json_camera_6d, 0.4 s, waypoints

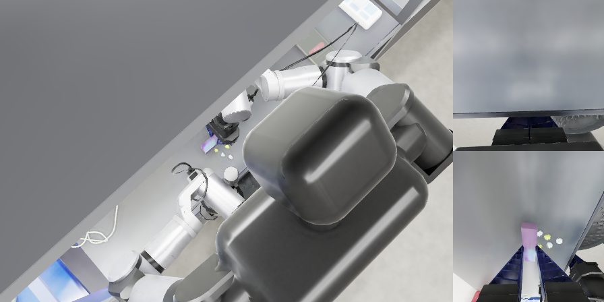R -31 -37 1211, -11 29 95, 68 72 -14, 25. L -16 164 1255, 0 20 98, 73 -67 14, 2. Camera 1209, 0 -20 -98
{"right": {"position": [-0.031, -0.037, 1.211], "rotation": [0.724, -0.633, 0.275, 0.681, 0.719, -0.138], "gripper": 0.025}, "left": {"position": [-0.016, 0.164, 1.255], "rotation": [-0.682, -0.717, 0.144, 0.731, -0.668, 0.139], "gripper": 0.002}}

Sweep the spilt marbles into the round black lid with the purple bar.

{"right": {"position": [-0.002, -0.005, 1.205], "rotation": [0.720, -0.637, 0.275, 0.685, 0.715, -0.138], "gripper": 0.000}, "left": {"position": [-0.015, 0.164, 1.255], "rotation": [-0.681, -0.718, 0.143, 0.732, -0.667, 0.137], "gripper": 0.000}}
